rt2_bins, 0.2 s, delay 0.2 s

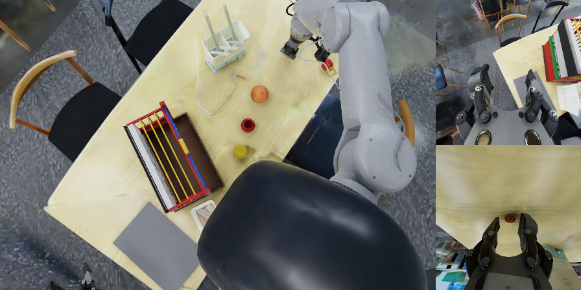R 307 -599 12, 0 0 -100, -3 100 0, 41. L 378 355 300, 80 -34 -50, -40 -92 0, 72. Camera 196 -3 1179, 10 -13 -99, -80 -60 0

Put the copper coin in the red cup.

0 128 128 128 128 127 128 226 128 128 128 128 128 128 102
